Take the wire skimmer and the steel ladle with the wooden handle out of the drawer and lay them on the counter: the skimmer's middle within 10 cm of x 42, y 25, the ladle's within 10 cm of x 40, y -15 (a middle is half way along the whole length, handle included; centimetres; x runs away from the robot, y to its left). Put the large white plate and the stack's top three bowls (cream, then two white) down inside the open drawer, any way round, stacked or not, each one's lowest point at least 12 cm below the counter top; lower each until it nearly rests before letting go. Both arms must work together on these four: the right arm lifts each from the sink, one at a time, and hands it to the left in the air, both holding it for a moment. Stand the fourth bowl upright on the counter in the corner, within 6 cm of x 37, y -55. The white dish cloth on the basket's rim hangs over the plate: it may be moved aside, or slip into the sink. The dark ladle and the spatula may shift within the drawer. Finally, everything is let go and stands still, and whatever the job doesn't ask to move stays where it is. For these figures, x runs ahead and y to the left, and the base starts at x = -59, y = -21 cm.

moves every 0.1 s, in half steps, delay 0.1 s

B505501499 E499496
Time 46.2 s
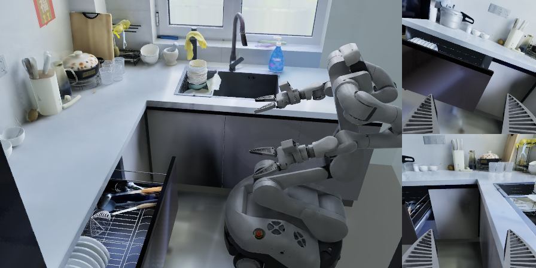C535 R572767704407535513515502599119e729727660 L552768575407535512500469595119e716726569 E500533

B510501498
B515501497
B519502496
B521502496
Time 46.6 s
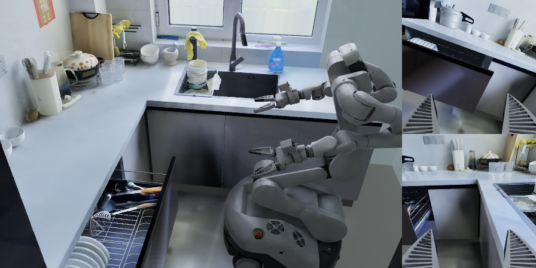C535 R571767704407535513515502599119e728727660 L551768576407535512500469595119e715726569 E500533

B522502496
B522503496
B522503496
B522503496
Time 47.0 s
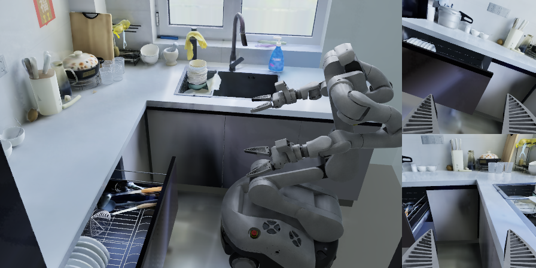C535 R567767705407535514516502599119e724727660 L546768577407535513501469595119e710726569 E500533

B522503496
B522503496
B522503496
B522504496
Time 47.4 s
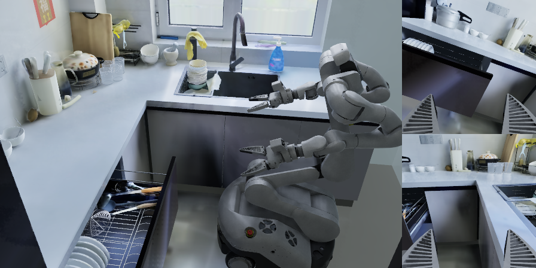C535 R562767706408535515516502599119e719727659 L541768578407535513502469595119e705726569 E500533

B522504496
B522504496
B522503497
B522503497
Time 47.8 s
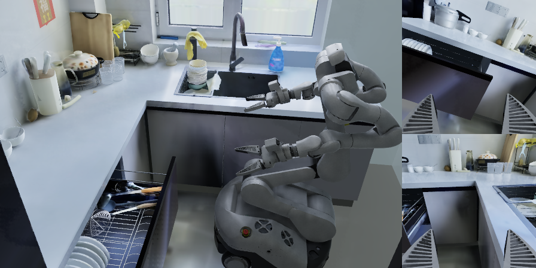C535 R558767706408535516517502598119e715727659 L535768579408535514502469595119e699726568 E500533

B522503496
B522503496
B522503496
B522503496
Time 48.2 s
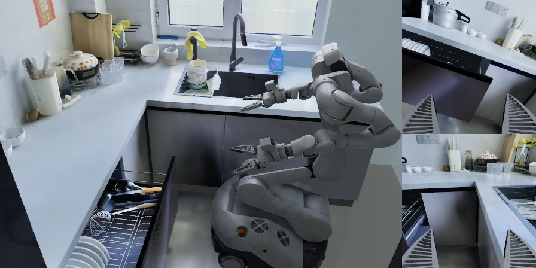C535 R553767708408535516518502598119e709727658 L529768580408535515503469595119e693726568 E500533

B522504496
B522504496
B522504496
B522504496
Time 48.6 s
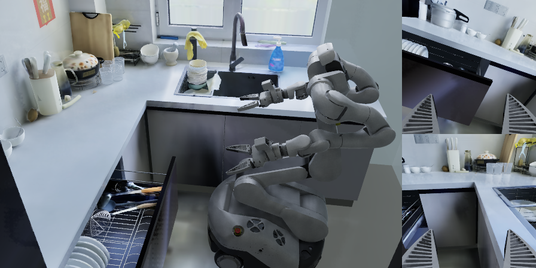C535 R549767708408535517519502598119e705727658 L525768581408535516504469595119e689726568 E500533

B522503496
B522503497
B522503496
B522503496
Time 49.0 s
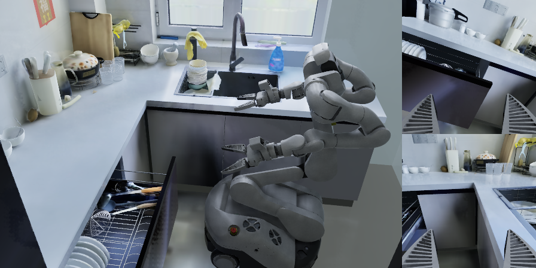C535 R545767709408535518520502598119e701727658 L520768582408535516505469595119e683726568 E500533

B522503496
B522503496
B522504496
B522504496
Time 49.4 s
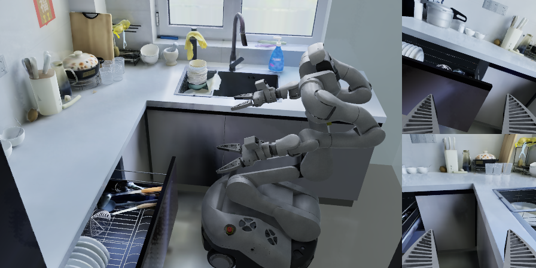C535 R541767710408535518520502598119e696727658 L514768583408535517505469595119e678726568 E500533

B522504496
B522503496
B522503496
B522503496
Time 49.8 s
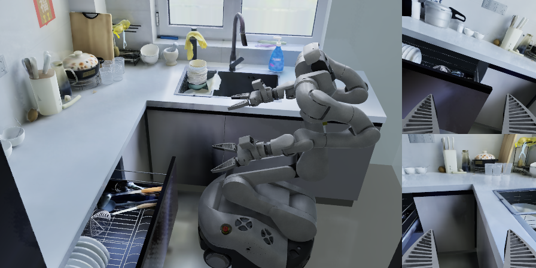C535 R537767711408535519521502598119e691727657 L509768585408535518506469595119e673726568 E500533

B522503496
B522503496
B522503497
B522503497
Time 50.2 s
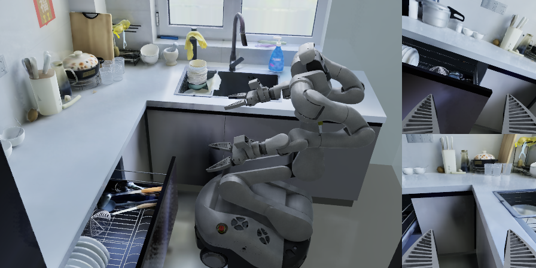C535 R532767712408535520522502598119e686727657 L503768586408535518507469595119e667726568 E500533

B522503496
B522503496
B522503496
B522503496
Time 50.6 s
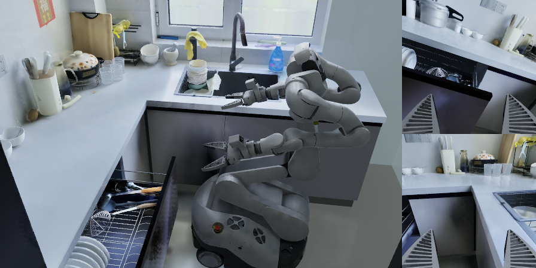C535 R528767713409535520523502597119e682727657 L499768587408535519508469595119e662726568 E500533

B522503496
B522503496
B522503496
B522503496
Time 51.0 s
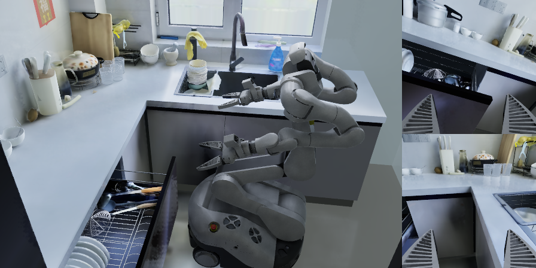C535 R523767715409535521523502597119e677727657 L493768589409535520508469595119e656726568 E500533

B522503496
B522503496
B522503496
B522503496
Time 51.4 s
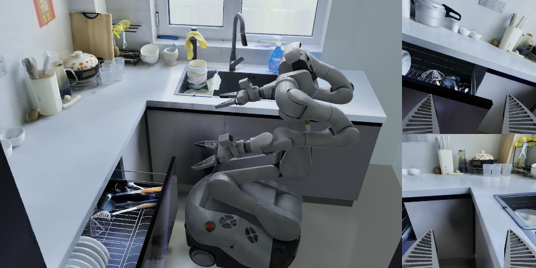C535 R519767716409535522524502597119e672727657 L487768590409535521509469594119e650726568 E500533

B522503497
B522502496
B522502496
B522502496
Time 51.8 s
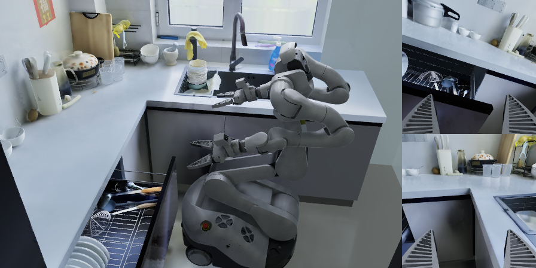C535 R515767717409535523525502597119e668727657 L483768591409535521510469594119e646726568 E500533

B522502496
B522502496
B522502496
B522502496
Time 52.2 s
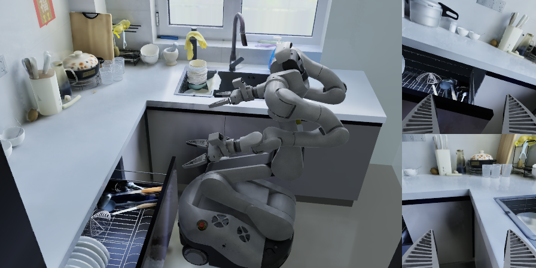C535 R511767718409535523526502597119e663727657 L478768592409535522511469594119e640726568 E500533

B522501496
B517501498
B512500499
B507500499
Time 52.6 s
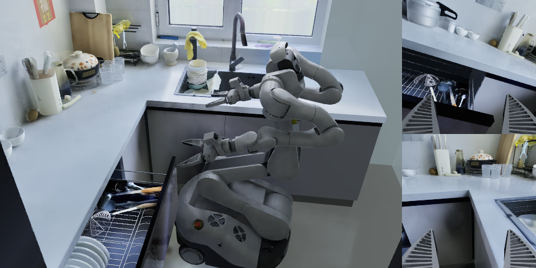C535 R507767719409535524526502596119e659727657 L473768593409535523511469594119e636726568 E500533

hold
hold
hold
hold
L494502502497504503460
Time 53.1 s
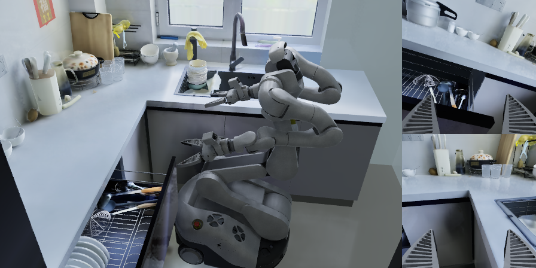C535 R506767719409535524526502596119e658727657 L472768594409535523511469594119e634726567 E500533

L490502503493508504460
L481504505488514510460e474518428
L473506508483520513466e463522406
L462506513476530519475
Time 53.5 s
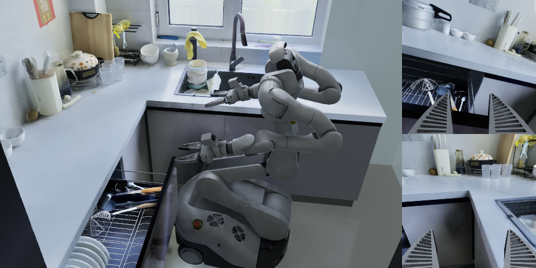C535 R506767719409535524526502596119e658727657 L470768594409533526519475595055e631729560 E500533

L455504519473536522500
L451506518470538525500
L449504516468540526500
L448504515468540526500
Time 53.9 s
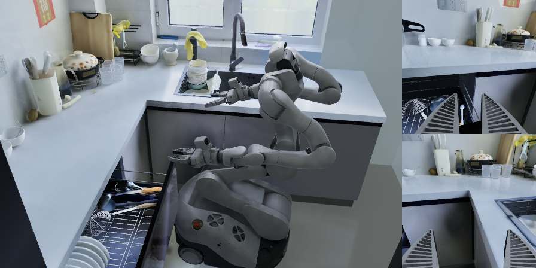C535 R506767719409535524526502596119e658727657 L462770596414527543544498590039e619735544 E500533

L446504515468540528500
L446506515468540528500
L446504513468540526500
L446504513468538526500
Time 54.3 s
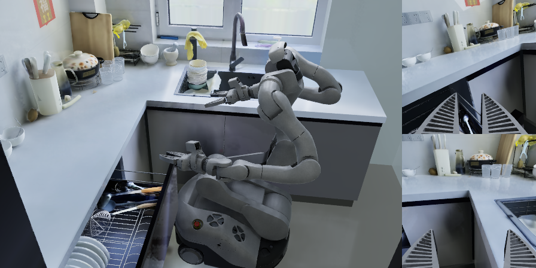C535 R506767719409535524526502596119e658727657 L452773599424524560565526572039e601740531 E500533

L445502511466538528500
L447502511468538528500
L447502511468538528500
L446504509466538526500
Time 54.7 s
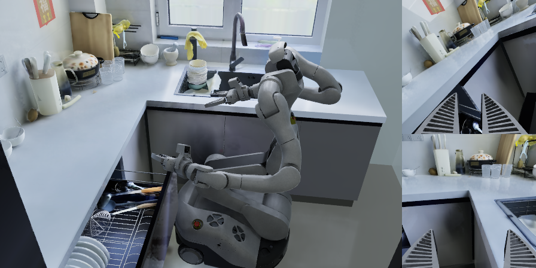C535 R506767719409535524526502596119e658727657 L443775601438527574574551544039e579741523 E500533

L445502505466538526500
L449506498466538526500
L454512492463536525500
L458518485459532524500
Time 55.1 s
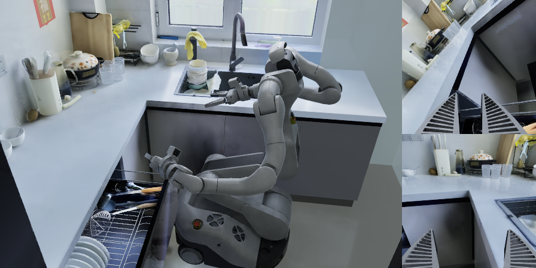C535 R506767719409535524526502596119e658727657 L436780603455537581572569509039e556737519 E500533

L464522481457530525500
L469526478456530523500
L469528478458528520500
L468526476458528520500
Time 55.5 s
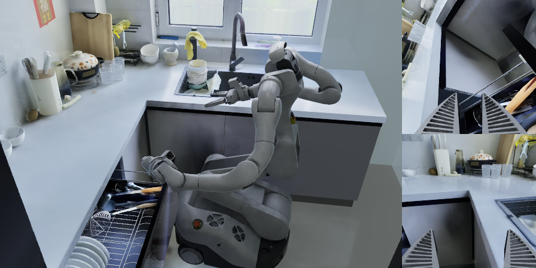C535 R506767719409535524526502596119e658727657 L431790600468558575557575467039e537729520 E500533

L470526475456528523500
L469522478460528522500
L472520483464526519500
L471512485469520517500
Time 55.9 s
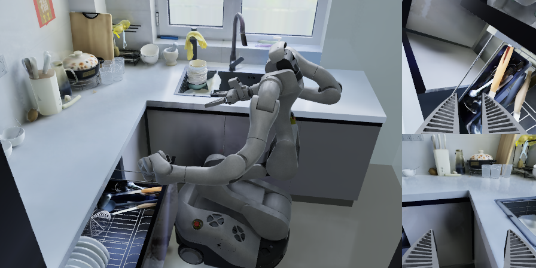C535 R506767719409535524526502596119e658727657 L428798596473573563541568439039e528724522 E500533

L478510488475518513500
L484506494484512509500
L484500496490508507500
L491498498495504504500
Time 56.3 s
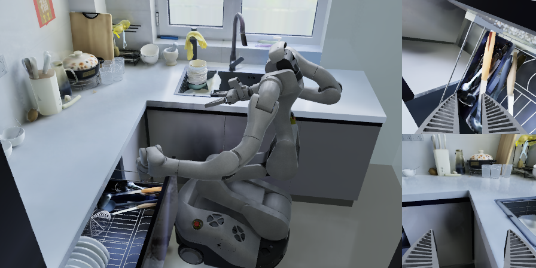C535 R506767719409535524526502596119e658727656 L425801593474581553528559424039e522722524 E500533

L494494502
L496496501
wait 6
L494512502496502501500
L491526505490502503500
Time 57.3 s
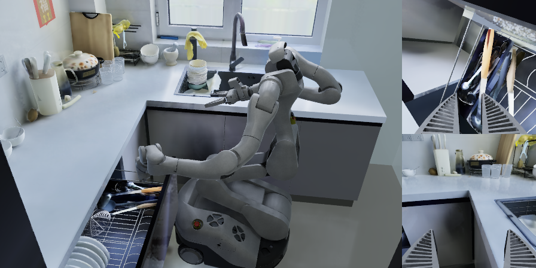C535 R506767719409535524526502596119e658727656 L424801593473581552527558423039e521722525 E500533

L481546514483506507500
L470564519475508507500
L463568525475510507500
L458566526476508509500
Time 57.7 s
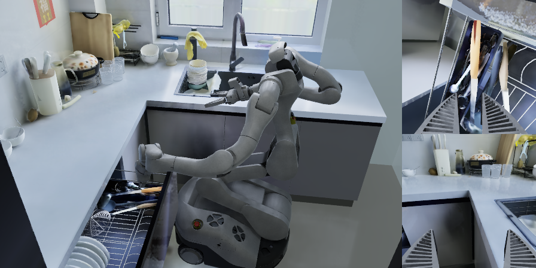C535 R506767719409535524526502596119e658727657 L421814594473588540521546414039e517725530 E500533

L464556527483506507500
L468548528489504505500
L473546522495500504500
L475544524
